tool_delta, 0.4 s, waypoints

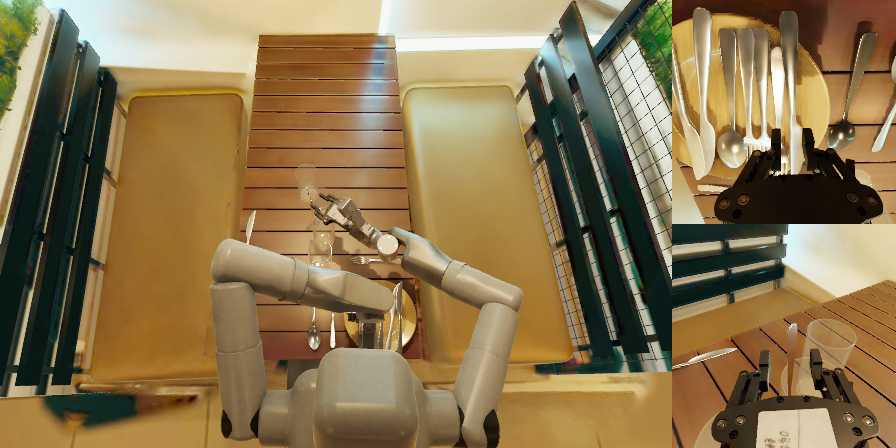R -37 1037 504, -78 10 62, 61 -11 78, 36. L 90 1120 166, 0 100 0, -100 0 -1, 19. Camera 1231, 1 92 39, 100 -1 0

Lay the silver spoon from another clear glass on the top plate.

R500502547495500501501 L500499501500500500499
